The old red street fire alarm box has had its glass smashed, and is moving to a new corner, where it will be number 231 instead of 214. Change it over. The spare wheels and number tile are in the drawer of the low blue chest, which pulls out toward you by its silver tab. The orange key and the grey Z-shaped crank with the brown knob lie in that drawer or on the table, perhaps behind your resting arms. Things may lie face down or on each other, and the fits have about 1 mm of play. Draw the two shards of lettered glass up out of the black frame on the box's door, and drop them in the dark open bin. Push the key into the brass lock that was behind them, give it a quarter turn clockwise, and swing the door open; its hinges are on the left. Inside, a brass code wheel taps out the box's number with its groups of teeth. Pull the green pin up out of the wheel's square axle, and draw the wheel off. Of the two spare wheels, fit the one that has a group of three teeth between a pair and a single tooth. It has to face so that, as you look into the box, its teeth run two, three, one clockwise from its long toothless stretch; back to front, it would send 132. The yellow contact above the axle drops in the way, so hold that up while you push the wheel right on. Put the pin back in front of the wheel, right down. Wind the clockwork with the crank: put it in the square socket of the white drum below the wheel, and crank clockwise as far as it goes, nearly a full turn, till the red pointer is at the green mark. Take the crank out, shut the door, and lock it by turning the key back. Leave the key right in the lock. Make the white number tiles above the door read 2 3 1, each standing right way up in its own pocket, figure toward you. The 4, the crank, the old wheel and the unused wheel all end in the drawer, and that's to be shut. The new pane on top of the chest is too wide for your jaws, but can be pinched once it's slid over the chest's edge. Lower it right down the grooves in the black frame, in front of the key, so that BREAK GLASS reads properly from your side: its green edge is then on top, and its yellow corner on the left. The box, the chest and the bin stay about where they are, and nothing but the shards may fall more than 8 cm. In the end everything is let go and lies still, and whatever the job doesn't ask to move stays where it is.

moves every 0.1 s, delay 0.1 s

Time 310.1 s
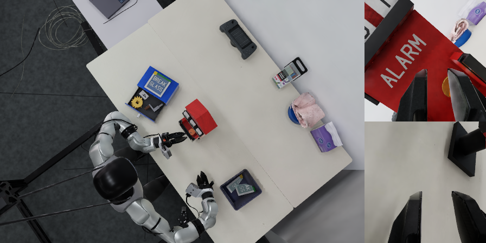C582 R519854242477557579545435561024e497818180 L503831283597489521521581445017e427831300

L496518505520496510500
L497513504514497507500
L498512505513497506500
L499511505514497506500
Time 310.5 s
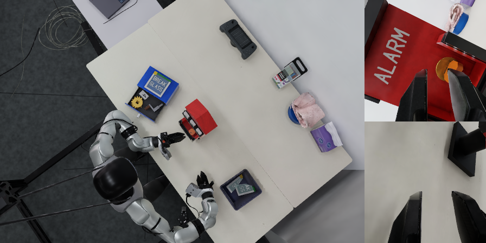C582 R519854242477557579545435561024e497818180 L502835283598495521513591462017e429830301

L499510505514497506500
L499510506515496507500
L499510507517496507500
L499507506515496506500
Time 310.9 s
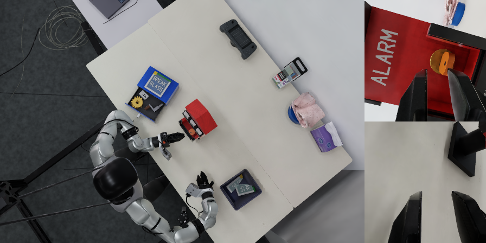C582 R519854242477557579545435561024e497818180 L502838284597498523507598479017e431829301

L499506507516496506500
L499505507518495507500
L499504506514496505500
L499503506507497503500
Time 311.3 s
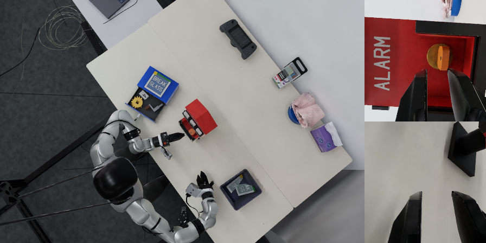C582 R519854242477557579545435561024e497818180 L502840284597500525501600495017e434827300

L499501505503498501500
L500500504
L500499504
L500499503
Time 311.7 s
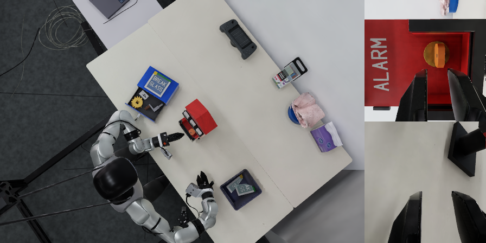C582 R519854242477557579545435561024e497818180 L502841285596501526499600499017e435827300

L500499503
L500499502
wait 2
L505501502
L510501503
L513502503
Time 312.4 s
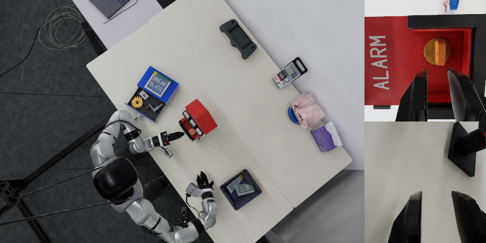C582 R519854242477557579545435561024e497818180 L503841287596501528499600501017e435827300

L513502502
L513502502
L512501502
L510501502
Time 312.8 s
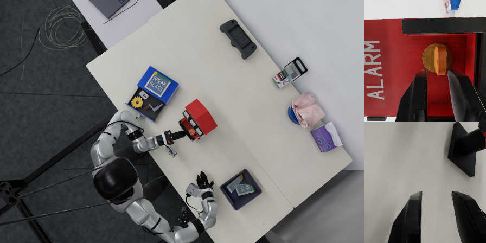C582 R519854242477557579545435561024e497818180 L507841287596500528499600501017e437826300

L506501501
L506500501
L508500501
L509500501
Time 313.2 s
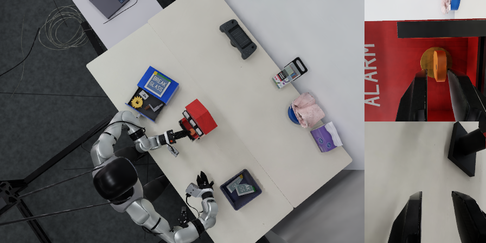C582 R519854242477557579545435561024e497818180 L509841288596501528499600501017e438826299

L508500501
L505500501
L503499500
hold
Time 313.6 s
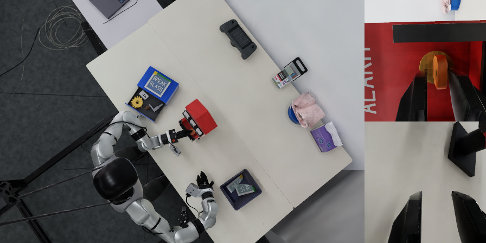C582 R519854242477557579545435561024e497818180 L511842289596501528499600501017e439825299

hold
hold
hold
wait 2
L500500500500500501483
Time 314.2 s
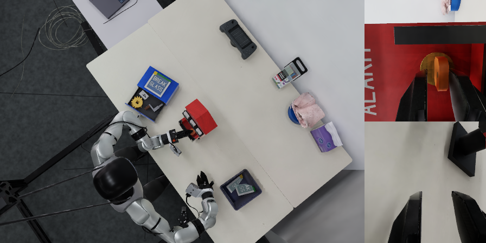C582 R519854242477557579545435561024e497818180 L511841289596501528499600500017e440825299

L500500500500500501483
L500500500500500500493
L500500500500500500493
L500500500500500500493
